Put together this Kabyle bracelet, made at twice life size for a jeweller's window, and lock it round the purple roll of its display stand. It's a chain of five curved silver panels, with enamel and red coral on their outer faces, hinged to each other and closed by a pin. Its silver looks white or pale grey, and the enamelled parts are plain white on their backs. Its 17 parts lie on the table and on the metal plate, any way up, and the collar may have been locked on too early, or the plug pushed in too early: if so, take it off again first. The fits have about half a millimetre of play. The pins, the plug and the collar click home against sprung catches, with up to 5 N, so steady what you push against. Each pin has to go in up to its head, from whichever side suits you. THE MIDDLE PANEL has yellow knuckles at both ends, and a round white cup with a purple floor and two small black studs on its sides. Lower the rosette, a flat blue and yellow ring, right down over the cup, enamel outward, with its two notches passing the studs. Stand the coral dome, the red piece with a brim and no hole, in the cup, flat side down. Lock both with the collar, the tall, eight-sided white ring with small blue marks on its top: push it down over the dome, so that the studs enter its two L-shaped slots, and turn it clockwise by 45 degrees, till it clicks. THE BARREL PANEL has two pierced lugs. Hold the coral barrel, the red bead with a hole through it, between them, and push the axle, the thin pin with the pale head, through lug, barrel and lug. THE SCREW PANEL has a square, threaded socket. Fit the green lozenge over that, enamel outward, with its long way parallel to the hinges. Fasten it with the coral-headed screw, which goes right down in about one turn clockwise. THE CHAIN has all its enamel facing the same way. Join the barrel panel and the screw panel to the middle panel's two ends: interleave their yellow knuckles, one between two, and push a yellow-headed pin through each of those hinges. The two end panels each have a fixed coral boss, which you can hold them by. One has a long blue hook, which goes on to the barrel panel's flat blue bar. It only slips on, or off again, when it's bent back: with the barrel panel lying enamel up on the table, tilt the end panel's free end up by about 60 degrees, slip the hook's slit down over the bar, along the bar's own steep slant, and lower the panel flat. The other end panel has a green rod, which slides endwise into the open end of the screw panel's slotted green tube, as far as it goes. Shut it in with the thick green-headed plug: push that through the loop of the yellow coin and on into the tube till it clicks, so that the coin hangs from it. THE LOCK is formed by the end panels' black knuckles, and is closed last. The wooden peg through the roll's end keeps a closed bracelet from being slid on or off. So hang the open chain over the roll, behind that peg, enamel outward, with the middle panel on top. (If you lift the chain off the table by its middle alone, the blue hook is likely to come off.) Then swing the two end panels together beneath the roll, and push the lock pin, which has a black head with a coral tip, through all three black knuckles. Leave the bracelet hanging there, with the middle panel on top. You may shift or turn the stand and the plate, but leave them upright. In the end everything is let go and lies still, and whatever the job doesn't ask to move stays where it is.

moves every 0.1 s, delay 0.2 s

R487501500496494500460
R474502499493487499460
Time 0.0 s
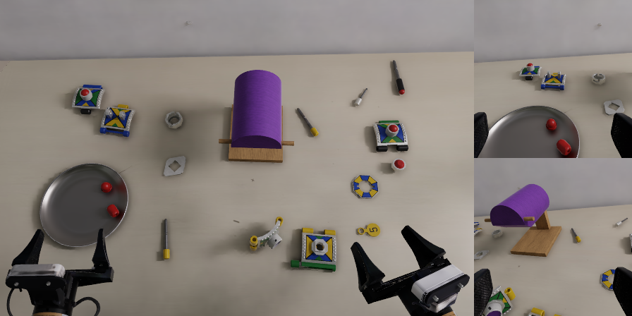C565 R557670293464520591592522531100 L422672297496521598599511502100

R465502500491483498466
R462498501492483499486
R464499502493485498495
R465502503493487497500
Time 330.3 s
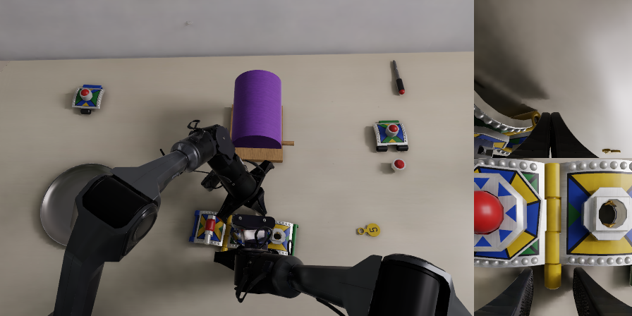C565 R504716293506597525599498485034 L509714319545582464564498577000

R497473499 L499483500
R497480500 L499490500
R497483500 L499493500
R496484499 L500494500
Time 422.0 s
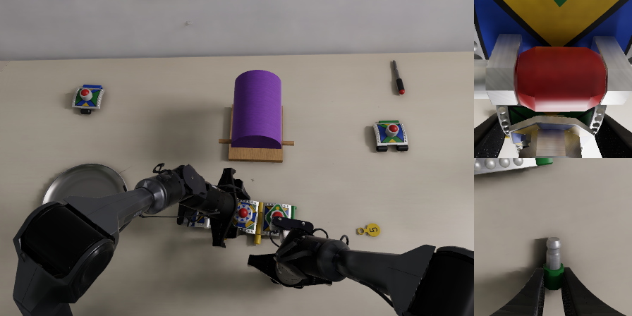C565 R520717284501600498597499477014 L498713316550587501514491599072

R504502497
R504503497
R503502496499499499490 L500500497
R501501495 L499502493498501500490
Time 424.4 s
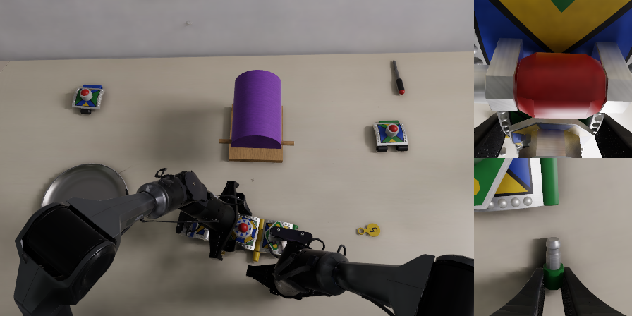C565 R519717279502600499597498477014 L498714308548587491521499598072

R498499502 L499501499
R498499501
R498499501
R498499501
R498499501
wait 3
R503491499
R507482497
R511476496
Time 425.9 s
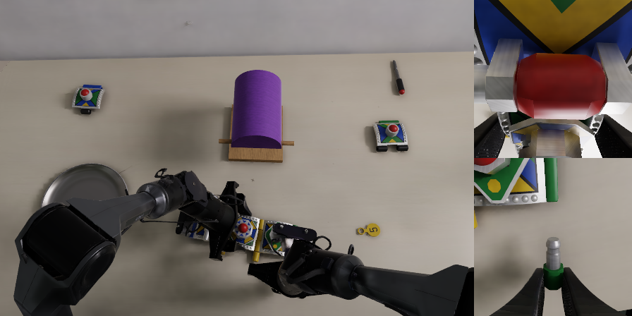C565 R520709279499600501597502478014 L498714308548587490520500598072

R507500498 L508500507501489500490
R507500498 L509500509501487500490
R507500498 L510500510501487500490
R506500497 L508500509501490500490
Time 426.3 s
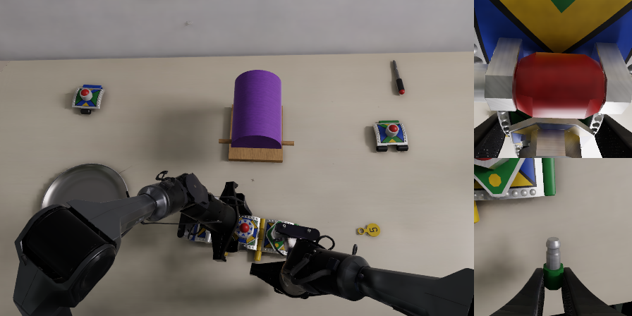C565 R520708279499600500597501478014 L499714308549587494512500599072

R505501498 L505500508501493500490
R503501498 L504500507501495500524
L503500507502496500524
L503500507502496500520
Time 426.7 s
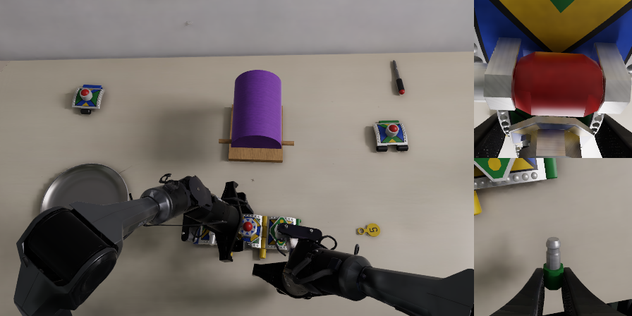C565 R522708278501600500597499478014 L500714309549587496506501600075

L503500507502497500500
L502500506
L501500504
L501500503
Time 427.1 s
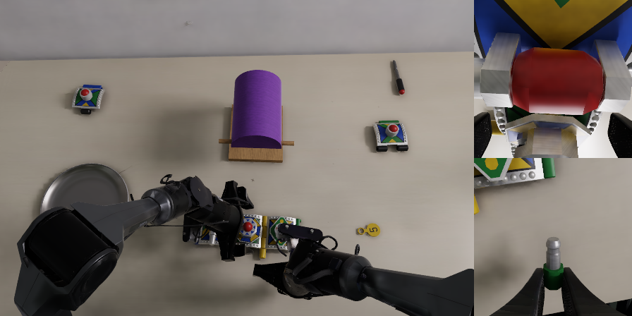C565 R522708278501600500597499478014 L500714309549587498503501600094

L496491503
L492484502
L490480501
L491484500
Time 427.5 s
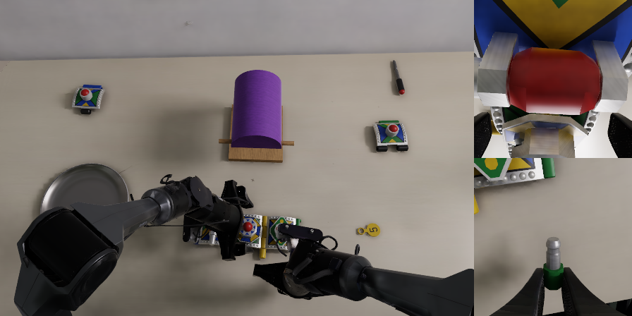C565 R522708278501600500597499478014 L500713310549587499501500600094

L491486499
L492488498
L492487498
L492488498
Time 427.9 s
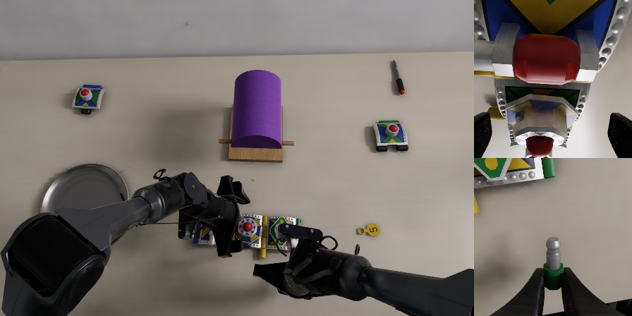C565 R522708278501600500597499478014 L498709311549587500502500600094

L492489498
L492490498
L492490498
L493492498
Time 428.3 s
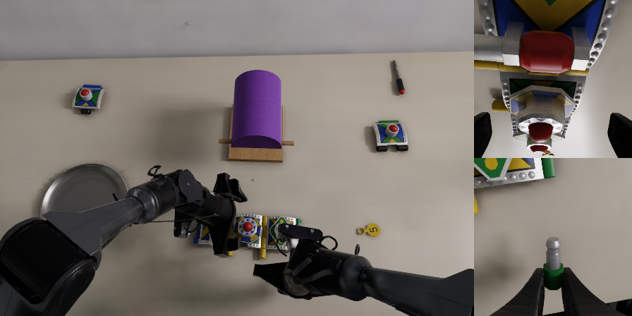C565 R522708278501600500597499478014 L497706311549587499502500600094

L494494497
L495496497
L496497497
L496498497
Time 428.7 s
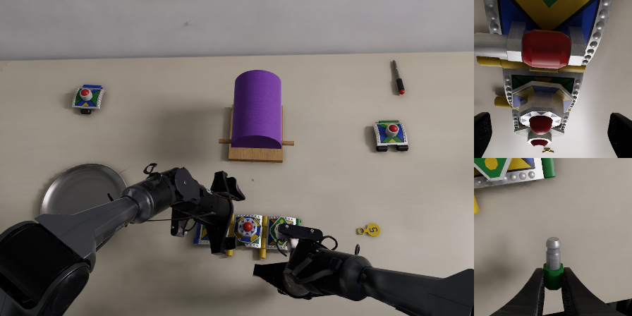C565 R522708278501600500597499478014 L496704311550587500502500600094

L496498497
L497499498
L498500498
L498501499
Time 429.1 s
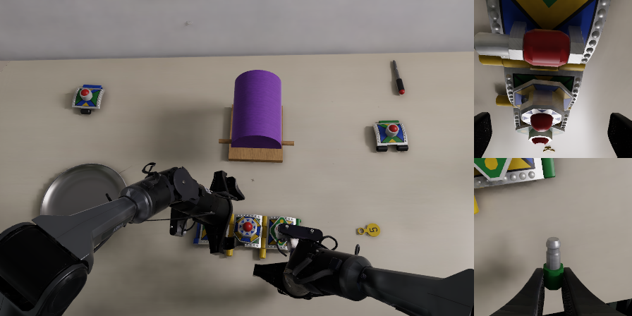C565 R522708278501600500597499478014 L495703311549587499503499600094

L499500499
hold
hold
hold
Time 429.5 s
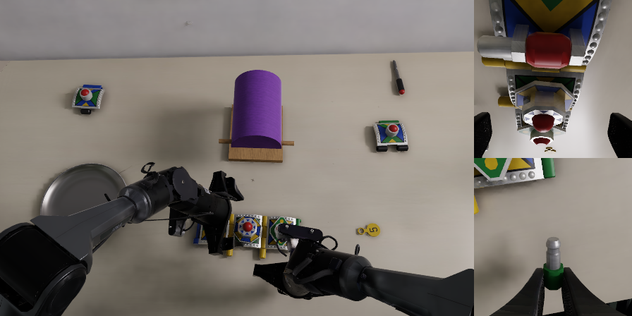C565 R522708278501600500597499478014 L495703310549587499503500600094

hold
R486500494496499502490
R474501489492498503490
R466501487490498503490
R468502488491497503490
R478508492494498502490
R487513495496498501490
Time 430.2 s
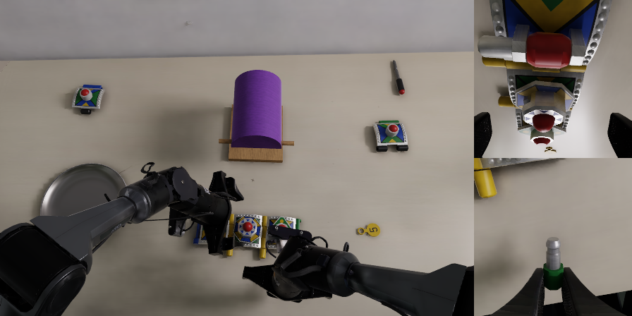C565 R514709275497600491598501478014 L495703310549587499503500600094

R492515498
R492514500
R492512502
R493511501
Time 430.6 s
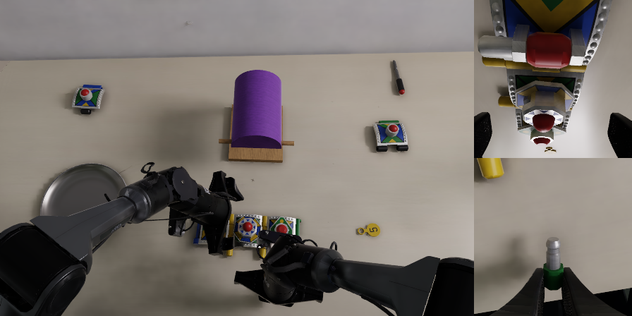C565 R512712273498599487598499479014 L495703310549587499503500600094

R495508501
R496509500
R497510500
R498510500
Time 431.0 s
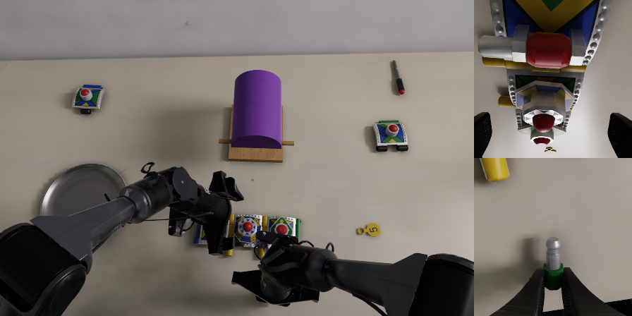C565 R511715274498599487598500479014 L495703310549587499503500600094

R498508500
R498505500
R498504500
R499504500
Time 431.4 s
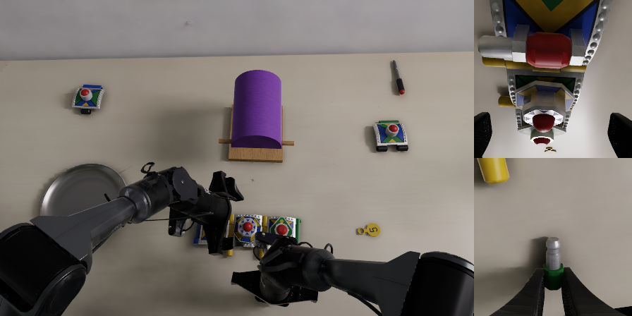C565 R511716274497599487598500479014 L495703310549587499503500600094

R499504500
R499503500
hold
hold
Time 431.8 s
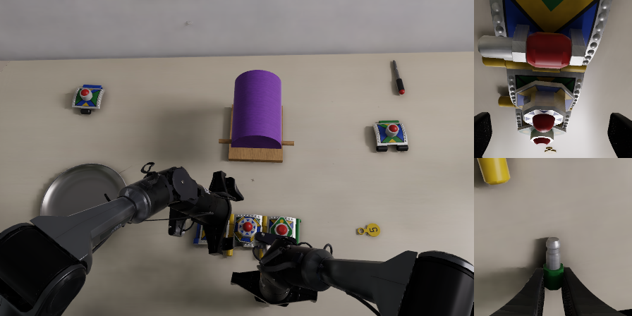C565 R511717274497599487598500480014 L495703310549587499503500600094

R499501499499500500519
R499501499499500500519
R499501500499500500514
hold
hold
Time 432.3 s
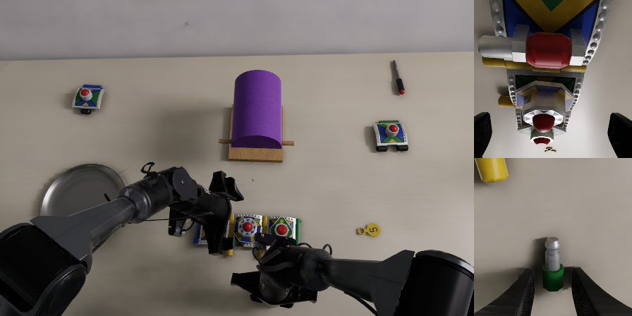C565 R511717273498599487598500480031 L495703310549587499503500600094

hold
R500485503
R501472504
R501460506
R502454508
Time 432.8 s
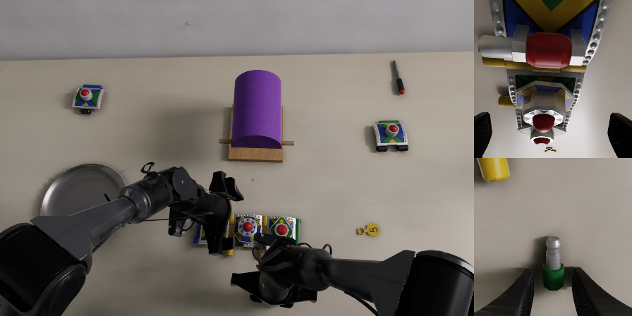C565 R511715273497599486598500481031 L495703310549587499503500600094

R503467507
R503481506
R503491505
R502494505
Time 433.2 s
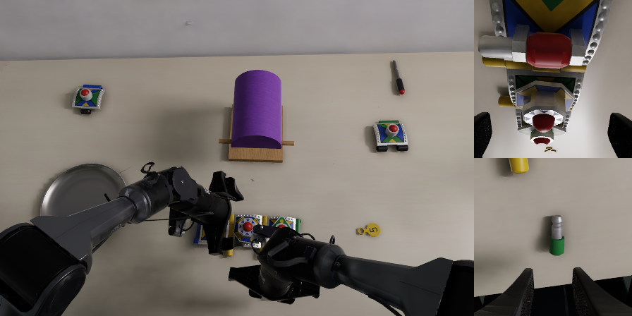C565 R510705274496599485598501481031 L495703310549587499503500600094

R502494505
R502494505
R501495504
R500497503
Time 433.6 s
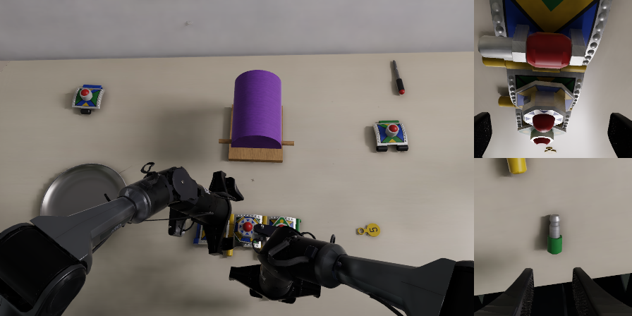C565 R511704275497599485598500481031 L495703310549587499503500600094

R500498501
hold
hold
hold
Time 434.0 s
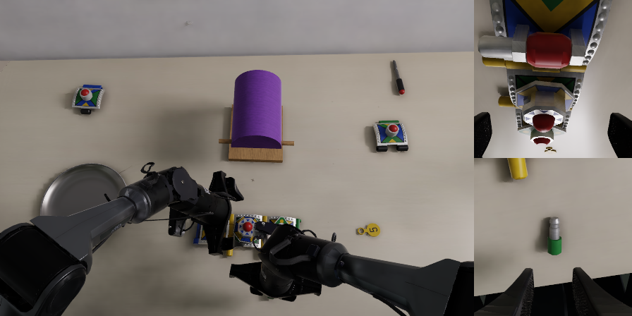C565 R511704275497599486598500480031 L495703310549587499503500600094

hold
R498480512505500507517
R497459524509501513517
R500447537512502515508
R504446543514501514500
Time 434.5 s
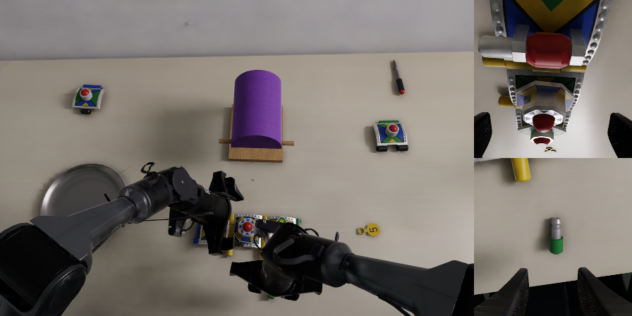C565 R510698278490599490597507479047 L495703310549587499503500600094

R507462544512500508500
R508476544510500504500
R509487543507500501500
R506493530505500500500
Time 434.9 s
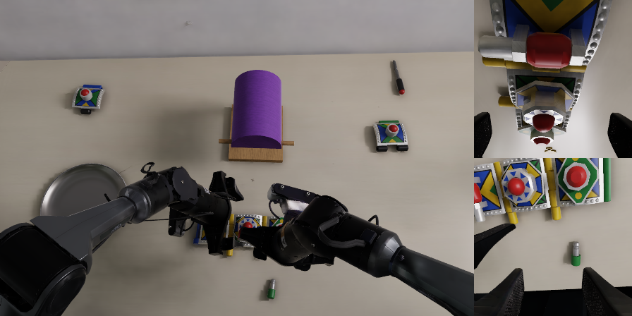C565 R512683293478597505595522478047 L495703310549587499503500600094

R508497530504500498500
R511500533504500497500
R514500540505500496500
R511501531504499497500
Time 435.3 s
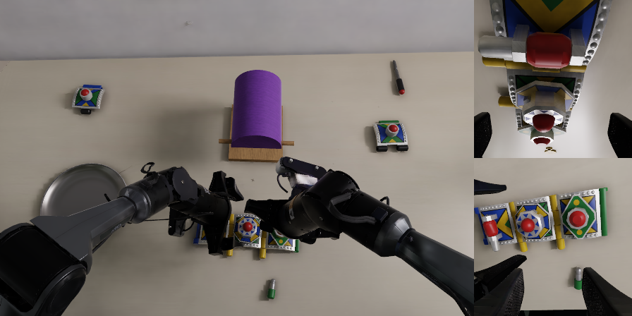C565 R515680304479597510594523476047 L495703310549587499503500600094

R513501531503500497500
R516501533503500496500
R519501538504501496500
R515501529503500496500
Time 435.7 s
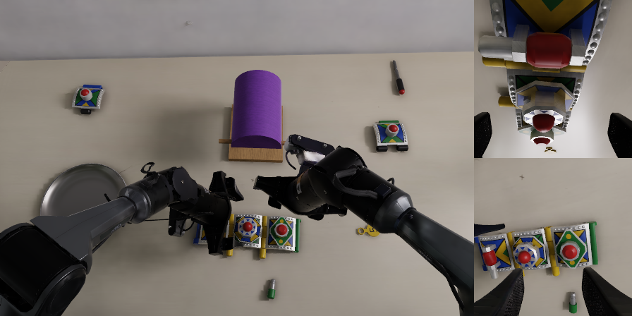C565 R520680315482597515594522475047 L495703310549587499503500600094

R517502528503500496500
R520501530503500496500
R524501535503500496500
R518502527503500496500
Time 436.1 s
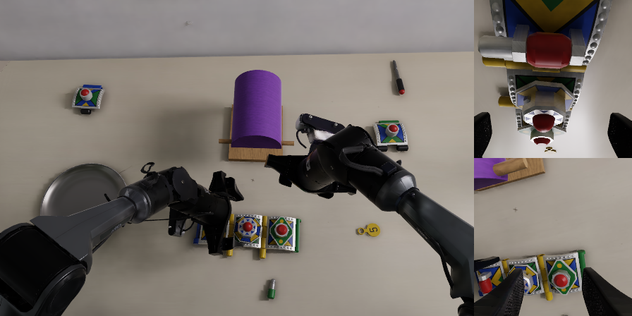C565 R526679325486597519595519474047 L495703310549587499503500600094

R520502526502500496500
R524502527502500496500
R529501532503500495500
R522502524502500496500
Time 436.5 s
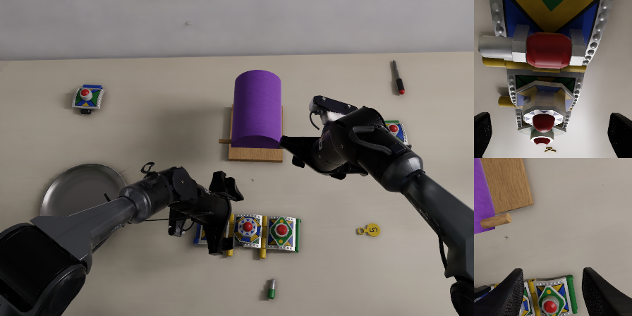C565 R533678334489597522595517472047 L495703310549587499503500600094

R523502523502500496500
R527502524502500495500
R533502528502501494500
R525503521501500495500
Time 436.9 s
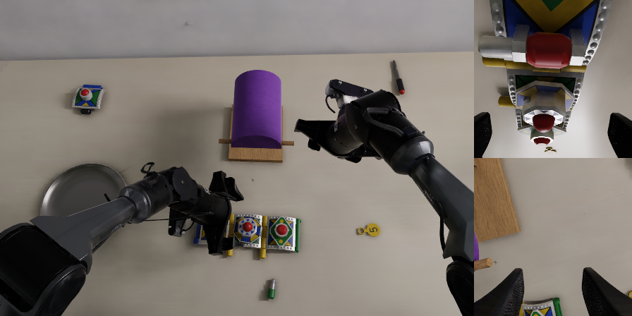C565 R542678342494597525594514470047 L495703310549587499503500600094

R526503520501500496500
R529503520501500495500
R535502524502501495500
R527502518501500496500
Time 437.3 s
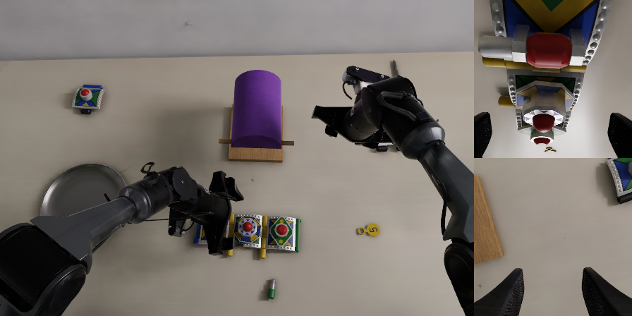C565 R552678349499596527594510468047 L495703310549587499503500600094

R529505517501500495500
R532509517501500495500
R538511519501501494500
R528509516501500496500
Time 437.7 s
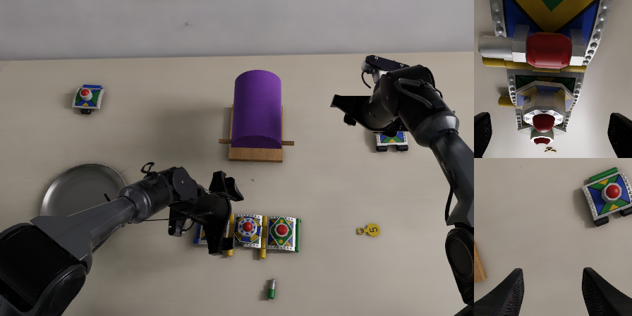C565 R562678354504596528594506466047 L495703310549587499503500600094

R525514516502499496500
R525520517503499496500
R528526519503500496500
R523523514502500497500
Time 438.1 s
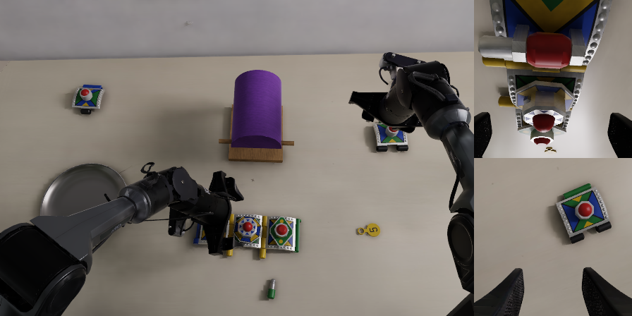C565 R572681358509595529593502464047 L495703310549587499503500600094

R518525509
R513524506501498498500
R512524505501498498500
R510522504
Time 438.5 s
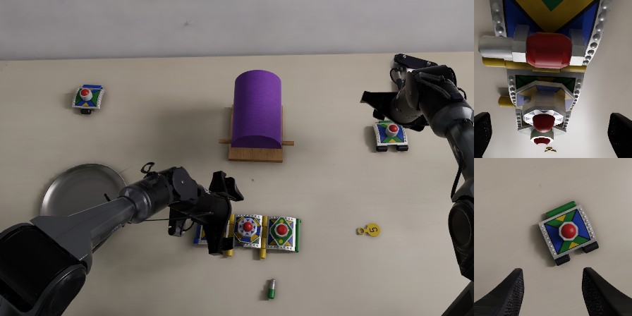C565 R579688362512595530592500462047 L495703310549587499503500600094

R508519504
R506516503
R505515502500498498500
R505514502
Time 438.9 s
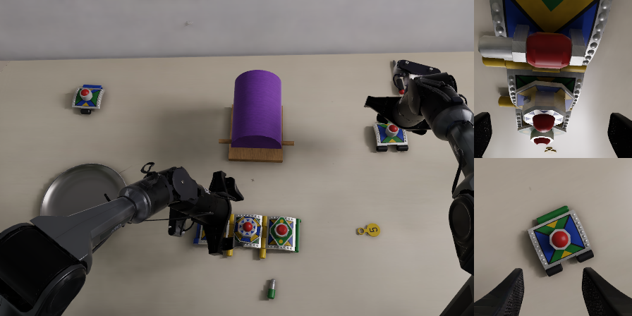C565 R583692363513594531592500462047 L495703310549587499503500600094

R505514502
R505514502
R503513501
R501510501
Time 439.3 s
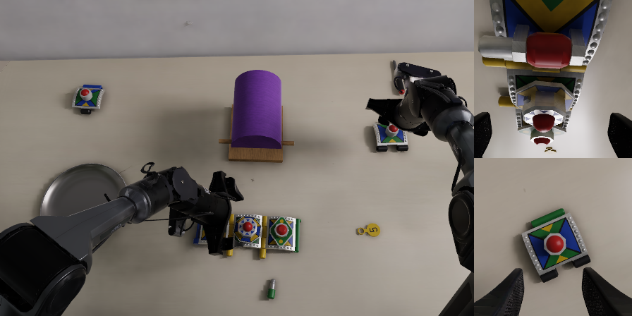C565 R584694363514594531592498462047 L495703310549587499503500600094

R500508501
R499507501
R499507501
R499507501
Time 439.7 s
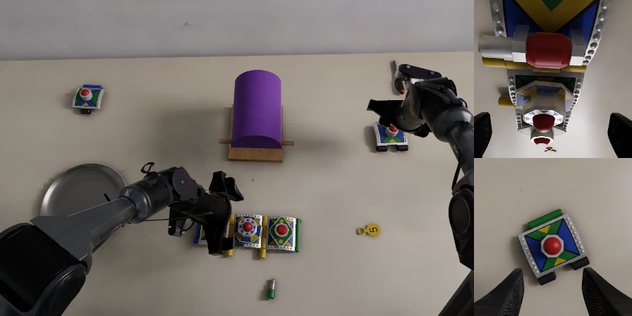C565 R585695363514594531592498462047 L495703310549587499503500600094

R499506500
R500504500
hold
hold
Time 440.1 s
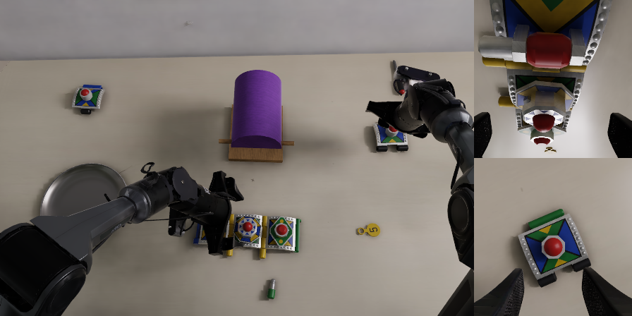C565 R585697363514594531593498463047 L495703310549587499503500600094

hold
hold
R503513505
R505527510501500500500
R506533513
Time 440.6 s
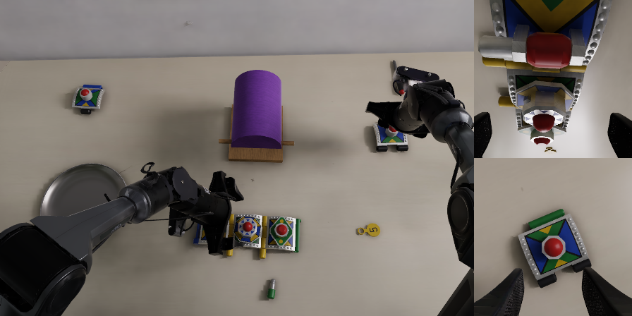C565 R585698364514594531593498463047 L495703310549587499503500600094

R506533513
R505524510
R503516509
R502506507
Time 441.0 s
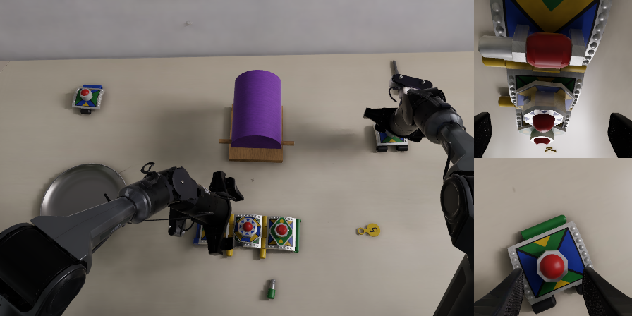C565 R587710366514594530593497464047 L495703310549587499503500600094

R501499507
R500496506
R500496505
R500496505502501500460
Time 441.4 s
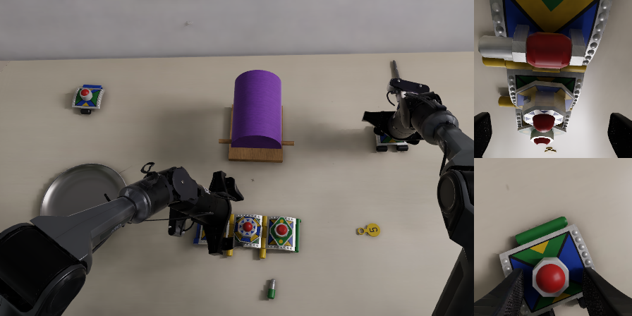C565 R587712367514594530594497465047 L495703310549587499503500600094

R500496505502501500460
R500496504502501500467
R500497503501501500475
R499497503501500500475
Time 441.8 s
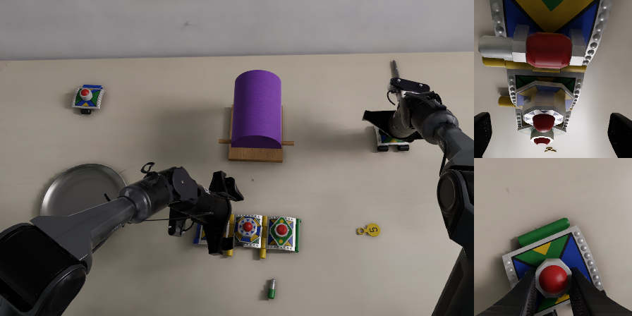C565 R587712367514594531593498464025 L495703310549587499503500600094

R499497502501500500475
R499487501
R499476500
R500466499
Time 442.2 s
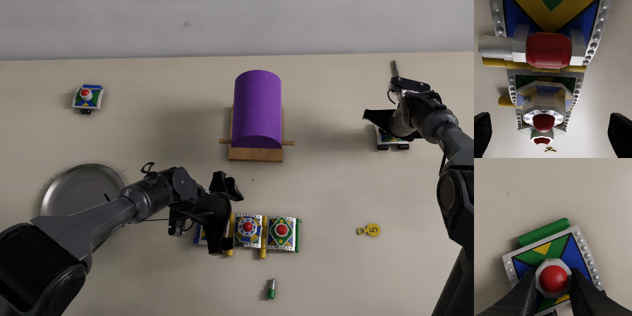C565 R588712368515594531593498463026 L495703310549587499503500600094

R499461498
R498472498
R497485497
R497494497
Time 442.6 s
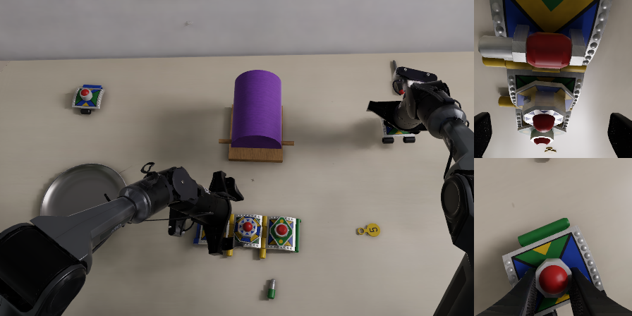C565 R588702369516593533593497463026 L495703310549587499503500600094

R497497497
R497496498
R497496498
R498496498
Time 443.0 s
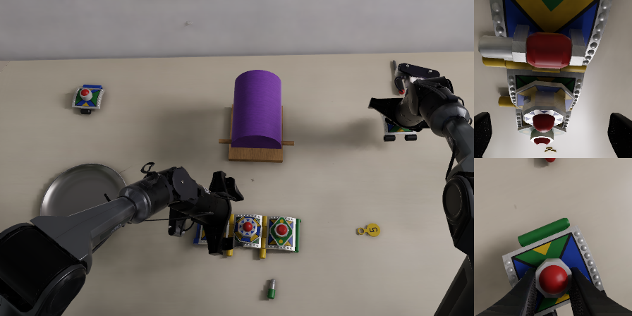C565 R588701369515594532593497463026 L495703310549587499503500600094

R498497499
hold
hold
hold
